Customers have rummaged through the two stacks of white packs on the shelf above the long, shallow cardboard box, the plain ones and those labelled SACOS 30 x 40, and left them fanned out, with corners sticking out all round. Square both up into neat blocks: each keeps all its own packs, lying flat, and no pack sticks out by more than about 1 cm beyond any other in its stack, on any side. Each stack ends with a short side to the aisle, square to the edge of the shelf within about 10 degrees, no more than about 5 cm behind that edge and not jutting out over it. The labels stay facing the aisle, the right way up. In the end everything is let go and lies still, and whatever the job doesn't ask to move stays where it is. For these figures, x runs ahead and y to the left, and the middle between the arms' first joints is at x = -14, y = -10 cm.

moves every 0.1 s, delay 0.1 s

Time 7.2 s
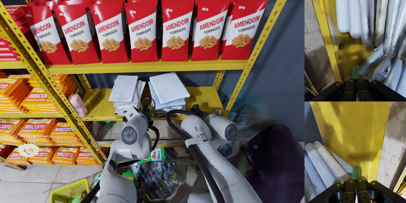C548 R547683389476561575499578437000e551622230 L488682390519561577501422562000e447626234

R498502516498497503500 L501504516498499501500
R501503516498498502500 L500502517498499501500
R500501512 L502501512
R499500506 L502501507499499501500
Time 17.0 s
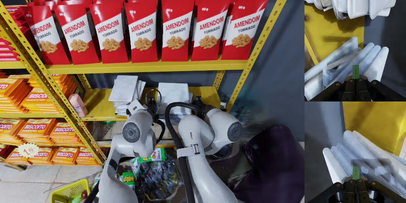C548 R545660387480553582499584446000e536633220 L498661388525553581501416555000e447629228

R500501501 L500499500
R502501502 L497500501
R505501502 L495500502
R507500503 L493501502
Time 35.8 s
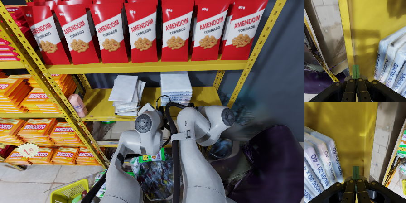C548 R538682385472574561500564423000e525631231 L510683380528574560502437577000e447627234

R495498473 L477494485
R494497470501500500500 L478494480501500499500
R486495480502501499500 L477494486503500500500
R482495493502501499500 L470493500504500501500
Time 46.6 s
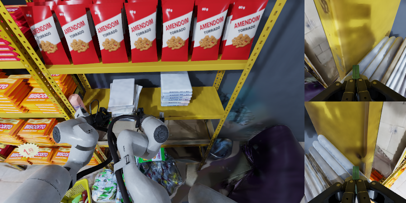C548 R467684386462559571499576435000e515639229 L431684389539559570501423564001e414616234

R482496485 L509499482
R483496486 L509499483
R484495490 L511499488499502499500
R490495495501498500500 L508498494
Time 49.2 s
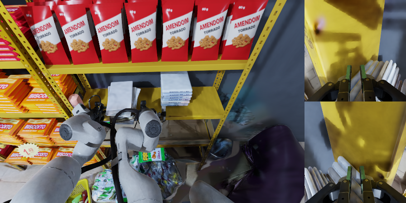C548 R475681399480558579500580440019e505643236 L419681399512559580502420559021e419614243

R502502532500497503500 L496503533500494504500
R502505535500494504500 L505506536500496503500
R504505534501494505500 L507507534499497502500
R497502520501497503500 L506503519499500499500
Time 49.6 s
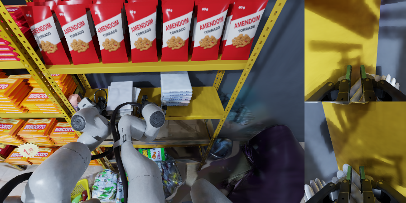C548 R476682411474558577500580440019e504637248 L418683412502560580502420560021e422613255

R487500505 L510500504500505496500
R484501497 L513499498500508494500
R489500500500502499500 L512501500500508494500
R491500503 L510500502499508494500
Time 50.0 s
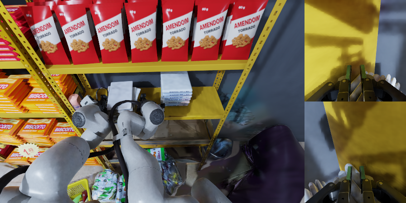C548 R472683413472557577499580440019e504636253 L422683414511560579501420560021e419612260

R489499503500502498500 L512499501500508494500
R489500502500500499500 L513500501500508494500
R488500502 L515500501500507495500
R489499501500498502500 L514500500500505497500
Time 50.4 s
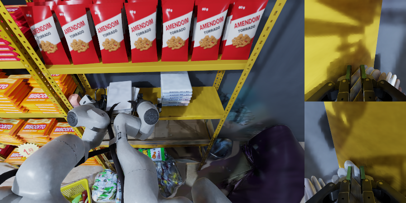C548 R468683414474558578500580440019e502638253 L426683415523559578501420560021e415611260

R489499501500497503500 L513499500500504497500
R487500499500496503500 L512499499500503497500
R485499498500496503500 L511499500500503498500
R493499498500499501500 L504499500500501500500
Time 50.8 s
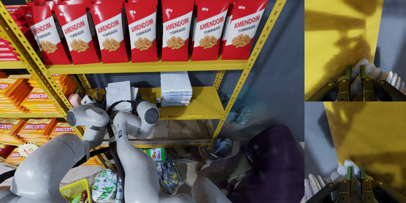C548 R467683414471557577500580440019e502637254 L429683414528558577501420560021e415611261

R497499498500500500500 L501499501500500501500
R500498498500501499500 L498498501500499501500
R503498498500502499500 L496498501500498501500
R506499498500502498500 L495499501500498502500
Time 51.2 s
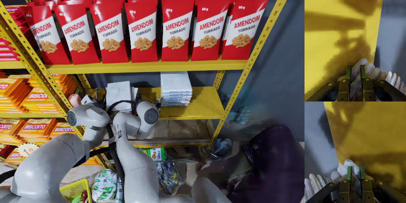C548 R467682414472557577500580440019e502638253 L429683415527558577501420560021e415611260

R508500499500502498500 L493500500500497502500
R507499499 L495500500
R503499500 L497499500
hold
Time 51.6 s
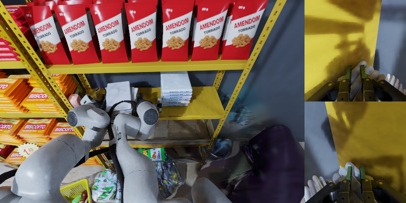C548 R469682413475557578500580441019e501639252 L427683414524558578501420560021e415611260

hold
hold
hold
R505499499500499501500 L492499499500495504500
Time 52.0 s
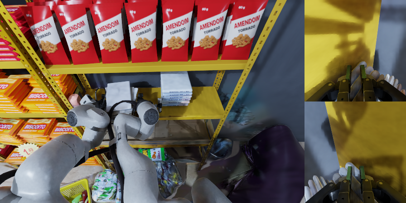C548 R469682413475558578500580441019e502639252 L427683415524558578501420560021e416612260

R509497497500498502500 L483497498500489508500
R512495496500497503500 L479497497500486510500
R510495495501496503500 L480498496500487510500
R509487496501500500500 L486488497501493506500
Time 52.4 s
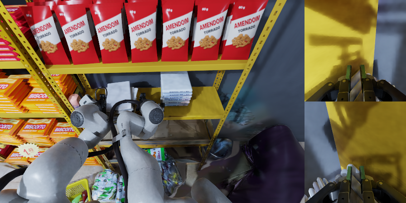C548 R473681413472557577499580440019e504636251 L420681414506560580501420560021e420612258

R508479496502504497500 L497479497502498501500
R503473497502506495500 L501473498502502498500
R500476497501505496500 L498475500502502499500
R502486510500502499500 L499485511501500500500
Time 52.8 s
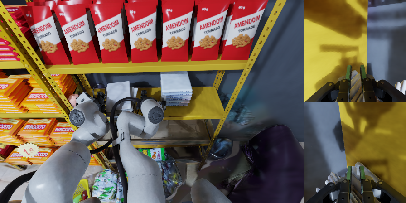C548 R475672412477556580500582443019e504637249 L418673413502558581501419558021e425613254

R504494521500498502500 L504494520
R498500519 L510502516500502498500
R489498508 L513500507500506495500
R481499498501501499500 L517499498500510493500
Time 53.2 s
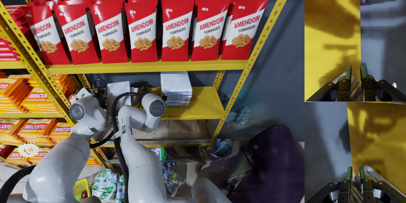C548 R477670418476556580500582443019e504636253 L419670418503558582501418558021e425613257

R484502499500503498500 L517499498500512492500
R488500503500501500500 L516499501500510493500
R486499503500498502500 L516500501500507495500
R487499501500496503500 L514500500500505497500
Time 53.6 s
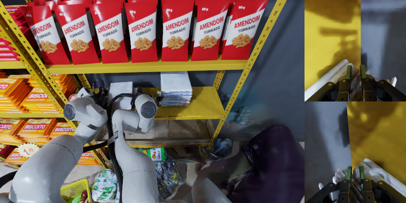C548 R470670417478556580500582443019e500640252 L426670417520557580501418558021e417612257

R487499499500496503500 L513501499500504497500
R490499499500497502500 L512501500500503498500
R493499499e503497500 L510502500e496500502
R491499498501499502500 L512502499500503498500
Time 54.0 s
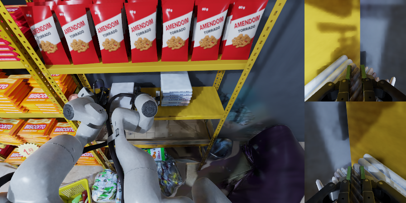C548 R466670417473555579500582443019e502638254 L428670417525556579501418557021e416612257

R495498498501500501500 L508501500500502499500
R499498498500501500500 L505501500500501500500
R501498498500501499500 L501500500499499501500
R504498498500502498500 L498500500
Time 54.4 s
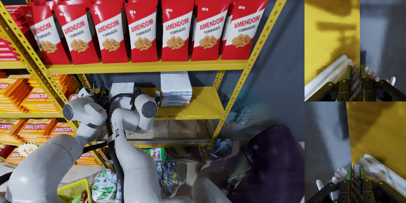C548 R467670417474555579500582443019e502638253 L429670417526555579501418557021e415612258

R506498498500503498500 L495500500500498502500
R508499498500503498500 L492500500
R505499499 L495501500
R502500499
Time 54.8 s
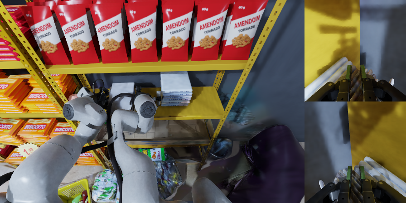C548 R469669416478555580500582443019e500640252 L427670417523556580501418557021e416612257

hold
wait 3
R503496500 L498496499
R506492499500501500500 L496492498501499500500
R504475497502501500500 L496474496502498501500
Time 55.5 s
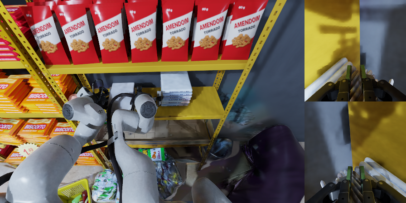C548 R470668416478555581500583444019e500640252 L426669417523556580501418557021e416612256

R500462494503500500500 L496462494503497502500
R492473495502498501500 L506473495502500500500
R489494499500497502500 L514494497500503498500
R490504502500497502500 L515506501499504498500
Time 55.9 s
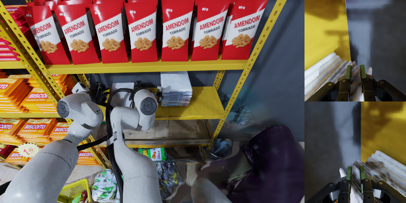C548 R469657414477553582499584446019e501640249 L426657415521553582501416554021e418612250

R489499501501496502500 L510500502500503498500
R489498499500496502500 L508499500500503498500
R489499499500497502500 L509500500500503498500
R493499498500499501500 L505499500500501499500
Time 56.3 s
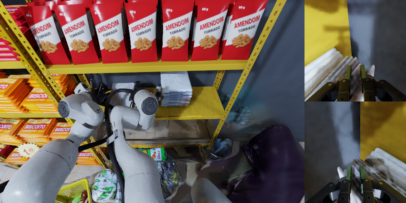C548 R467658415474552581500584446019e503638250 L429658415526553581501416554021e417612251

R497499498500500500500 L502499500500500500500
R500499498500502499500 L499498501500499501500
R503499498 L496498501500498501500
R506499499500503498500 L493498501500497501500
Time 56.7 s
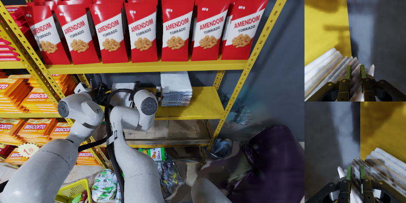C548 R467658414475552581499584446019e502639250 L429658415526553581501416554021e417612251

R508499500500503498500 L492500500500497502500
R505499500 L496500500
hold
hold
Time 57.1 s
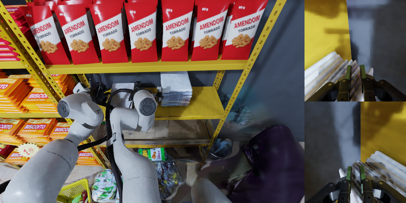C548 R469657414478553582500584446019e501641249 L427658415523553581501416555021e418612251

hold
hold
hold
R499505487 L499505486
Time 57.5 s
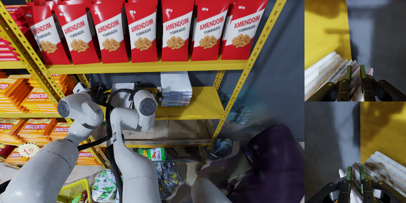C548 R470657414479553582500584446019e501641248 L427658415522553582501416555021e418612250

R499510473 L498510472
R499512463499501500500 L498512462499500500500
R501511463 L499511463
R504512467 L499512467
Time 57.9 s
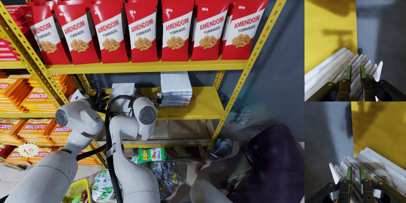C548 R469661404479553582499584445019e503644239 L427661405522554581501417555021e419614241

R505509476 L500510475
R503509473499500500500 L501509474499501500500
R502509471 L500510471
R502509474 L500509474
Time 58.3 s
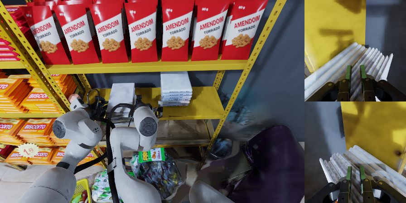C548 R471665393479554581500583444019e506648229 L427665394522555581502417556021e420618230

R500509471499500500500 L500509472499500499500
R501510473 L500510473
R502508475 L498510474
R493504486 L502504485
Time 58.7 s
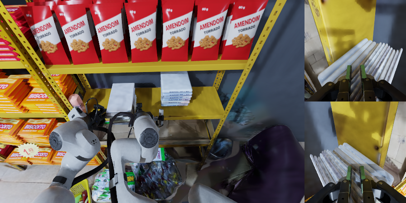C548 R471669382479556580500582443019e509653220 L427669383522556580501418557021e421623220

R487501498 L507501498
R487499504500499501500 L508500502
R489499502 L509500501
R489501498500497502500 L509500499500501499500
